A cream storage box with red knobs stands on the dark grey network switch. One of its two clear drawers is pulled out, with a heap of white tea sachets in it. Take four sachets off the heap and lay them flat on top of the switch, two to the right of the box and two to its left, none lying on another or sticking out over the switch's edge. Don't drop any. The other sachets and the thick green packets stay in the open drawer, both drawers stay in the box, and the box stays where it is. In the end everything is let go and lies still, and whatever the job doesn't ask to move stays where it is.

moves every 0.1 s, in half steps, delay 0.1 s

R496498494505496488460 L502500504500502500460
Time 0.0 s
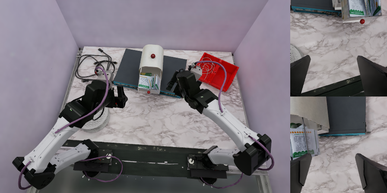C562 R539694368496561579591535477087 L468683345535556575593474475087

R491498486511492475460 L507500510500504498460
R483494475519484453460 L511498517500510498460
R476492467528478434471 L517498525500514496471
R456484470536478424475 L520496535502516496476
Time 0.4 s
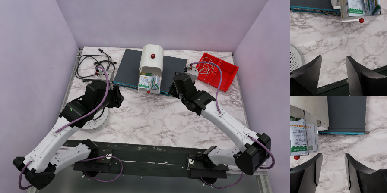C562 R536696365496560580595526485039 L468684346537558573593474474038

R445476479542480422487 L524488537506518494488
R421472490544484423500 L526482535508520494500
R408472495544486425500 L526476535510520491500
R417464515541492442500 L524474533510518491500
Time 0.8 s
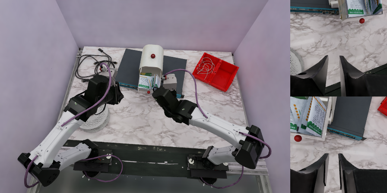C562 R523698358500549587599490506020 L470687350541561568591473470020

R431454528538496456500 L522470529512516491500
R470454544531504476500 L519466525512514491500
R491458551523506489500 L515464523512512491500
R504462542518508497500 L511464521512508493500
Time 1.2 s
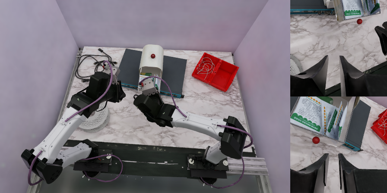C562 R511698360503538592593466511020 L472689352545561565589471465020

R506466530514508501500 L509462520514506493500
R503472520510508501500 L509460516514504493500
R501476512510506501500 L507460516514504493500
R503476510508506502500 L505462516512504493500
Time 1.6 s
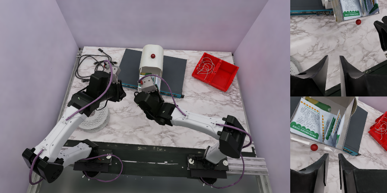C562 R512697363503536593593464510020 L473689353547561564588471463020

R503474510508506502500 L505462516512504495500
R503478510508506502500 L505468514512502495500
R500482508506506504500 L505480510508502498500
R502492504 L502494504
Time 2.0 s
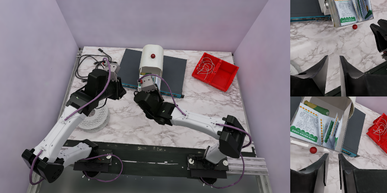C562 R512694364505533594593465508020 L473684354549556566587470461020

hold
hold
hold
hold
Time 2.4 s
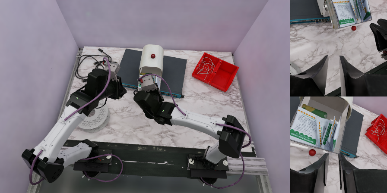C562 R512693364506531595593465506020 L474684355550556567587471460020

hold
R503506510
R505508522
R504510528
R498514528
R489518523496492498500
R487518521496490498500
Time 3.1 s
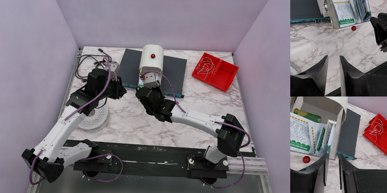C562 R514694369510530595594465502020 L474684355550556567587471460020

R487516515496490498500
R488512509496490498500
R486508501496490500500
R486508499496490500500
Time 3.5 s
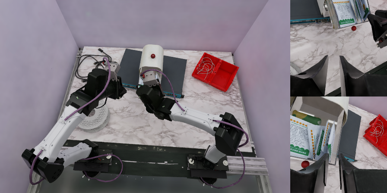C562 R514695371509531595594465502020 L474684355550556567587471460020

R488508499496492500500
R488508499496492500500
R492508498498494500500
R494506498
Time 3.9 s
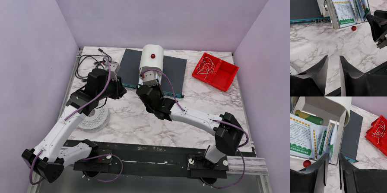C562 R513695371507531595594465504020 L474684355550556567587471460020

R498506498
R500506498
R502506498
R504506498
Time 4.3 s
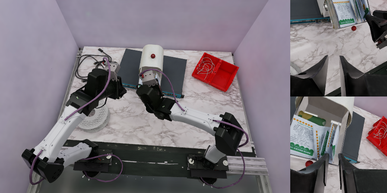C562 R512695371505531595594466506020 L474684355550556567587471460020

R504506498
R502506498
R502504498
hold
hold
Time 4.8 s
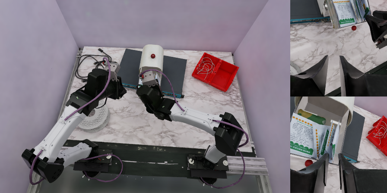C562 R513696371506532595594465506020 L474684355550556567587471460020

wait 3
R498500502
R496500502
R496502508
R497502514
R497498514
R497494512
R496490508
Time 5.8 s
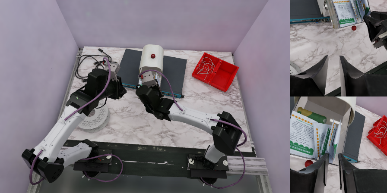C562 R512698372506532594593464506020 L474684355550556567587471460020

R496488506
R496488506
R496490506
R496490504
R494490504
R494490502
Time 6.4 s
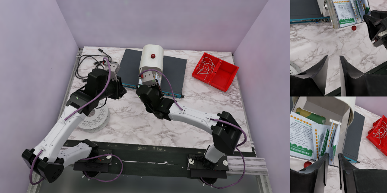C562 R513698372507532594593464506020 L474684355550556567587471460020

R496490502
R496494502
hold
hold
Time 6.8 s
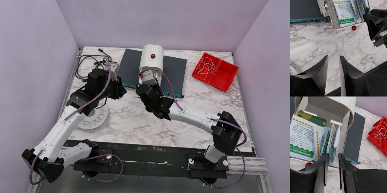C562 R512696373506532595594465506020 L474684355550556567587471460020

hold
hold
R500502502500500500480
R500502502500500500480
R500500502500500500489
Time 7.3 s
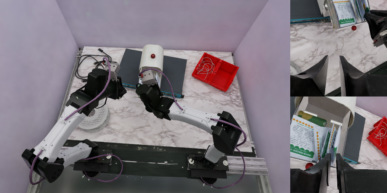C562 R512697373506532595594465506006 L474684355550556567587471460020

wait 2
R500498500
R494478496
R490456493
R485428485
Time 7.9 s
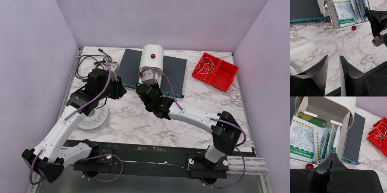C562 R512695373506531595594466506000 L474684355550556567587471460020

R487414477
R492430472496500494500
R498450470493502490500
R509488475493504486500
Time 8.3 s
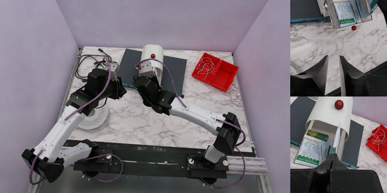C562 R508680373503530596595470507000 L474684355550556567587471460020

R513510479493506486500
R513518483495506488500
R511514485498504492500
R509508487500504494500
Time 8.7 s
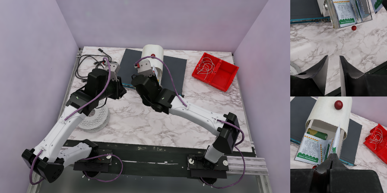C562 R508679372504532595594467507000 L474684355550556567587471460020

R509506487500504496500
R507506488500504496500
R508506492
R508504496
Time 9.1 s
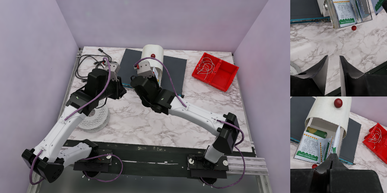C562 R508679371505532595594466507000 L474684355550556567587471460020

R506504498
R504504498
R504502498
R502500500
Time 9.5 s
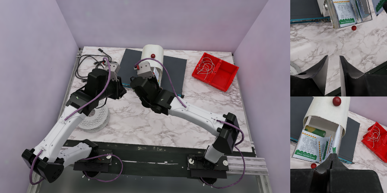C562 R509680371507532595593465505000 L474684355550556567587471460020

hold
R500496500
R500496500
hold
hold
R500496500
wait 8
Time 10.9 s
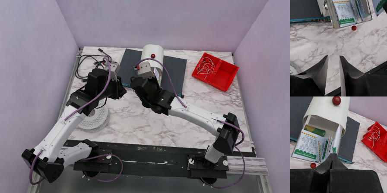C562 R509679370507532595593465505000 L474684355550556567587471460020

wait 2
R516502495500496496500 L500500500500500500506
R531504490502490494500 L500500500500500500506
R557504485503484488500 L500500500500500500505
R571498484507476488500
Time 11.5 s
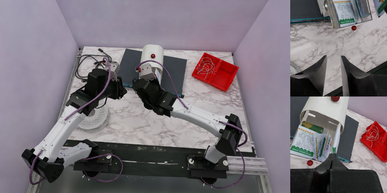C562 R512681368506532594592462508000 L474684355550556567587471460025

R588504499511466481500
R597514513515456475500
R593534543516444467500
R576546566520432461500
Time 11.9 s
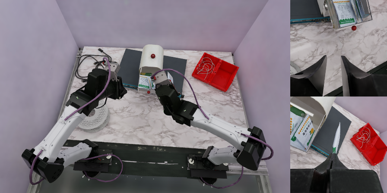C562 R531685366497530595586452517000 L474684355550556567587471460026

R547554589522422457500
R524558601521416455500
R499556616525406452500 L524502507496494502500
R485558627527402452500 L547504515492488506500
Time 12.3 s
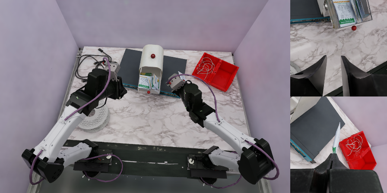C562 R548697378481531593568436535000 L474684355549556567587471460026

R478568633529400450500 L588508527485480511500
R477568629529398452500 L614512532481474515500
R476548634533398454500 L618518539477466517500
R480528639540400458500 L608524538477460519500
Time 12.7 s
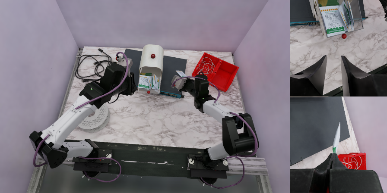C562 R554716396456539581535424555000 L489683359544562565590473466026

R481526623540408462500 L584516529481460517500
R484546599530416462500 L569508522485462515500
R473574554517436473500 L547520519487470515500
R465588524507454484500 L533534518487476515500
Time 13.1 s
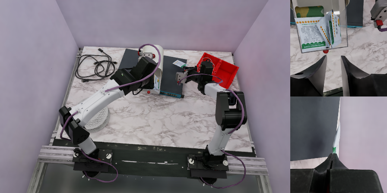C562 R555721417436537567499412548000 L507685367530570565595476481026

R464584498502470494500 L513546515489484513500
R472570496500480500500 L505546514493490510500
R476540497502484502500 L498532504496494508500
R478522497502486504500 L498518498498496506500
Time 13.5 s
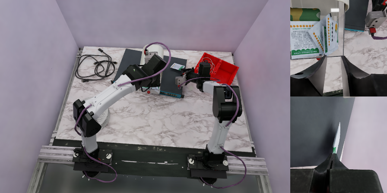C562 R554731419432541560488412546000 L512690370523574563597479489026

R478518495500488504500 L498512496
R480520493498488506500 L498512496
R480520493496490506500 L498512496
R480522493496490506500 L498512494
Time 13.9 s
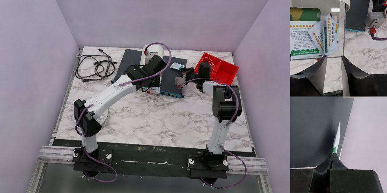C562 R554731420431540560487411544000 L512690370522574563597480490026

R482522493496490504500 L498510494
R488516495496494502500 L498510496
R492508496 L496508496
R496506496 L498508496
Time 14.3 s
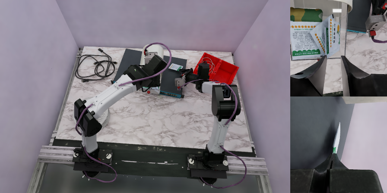C562 R552733419428539558487411543000 L511691371520574564598481492026

R498506496 L498506496
R500506498 L500504496
R500506498 L500504496
R502506498 L500504496
R500506498 L500504496
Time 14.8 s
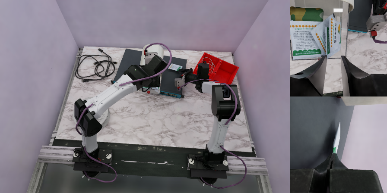C562 R551733419428539557486411543000 L511691371519575563598482492026

R500506498 L500504498
R502506498
R502506498
R502506498
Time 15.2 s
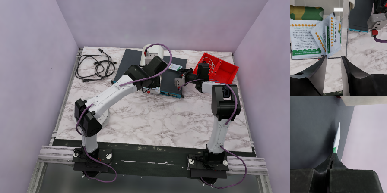C562 R551733419428539557486411543000 L511692370519575563598482492026

R502506498
R502506498
R502506498498500500525
R502506498498500500525
R502504500500500500522
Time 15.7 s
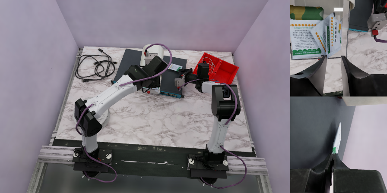C562 R551735418428540556486412546014 L511692370519575563598482492026

R502488506506500502500
R516484499508500502500
R529484488508500502500
R535480474506502504500
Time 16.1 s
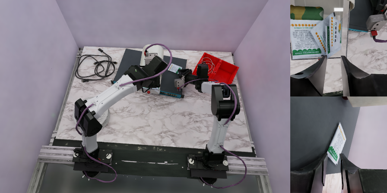C562 R551736418427541555487413548025 L511692370519575563598482492026

R536474458504504506500
R518450431491514521500
R497424412482522535500
R472394393477530551500
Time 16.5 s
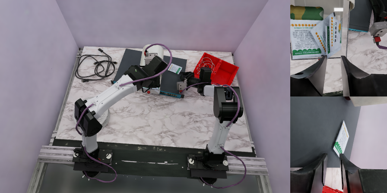C562 R554736410427540555492414551025 L511692370519575563598482492026

R460366392477536561500
R450352395480540565500
R452352401478542567500
R461364406476544567500
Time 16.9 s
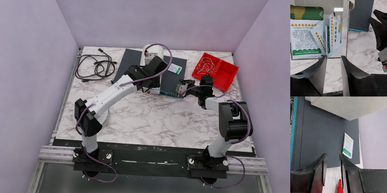C562 R546722390426531559521427565025 L511692370519575563598482492026

R467378408474546566500
R471392410472546564500 L502506506
R477400413469546562500 L503512514
R486418423469544556500 L505518518
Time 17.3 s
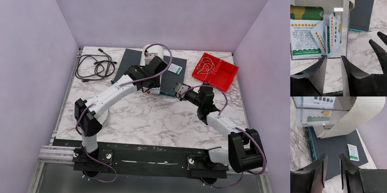C562 R537704373428518567550445568025 L511692370519575563598482492026

R494438432469542550500 L507520520
R505466454472538538500 L509524520
R512482469476534527500 L507526522
R522496491483528517500 L505524520
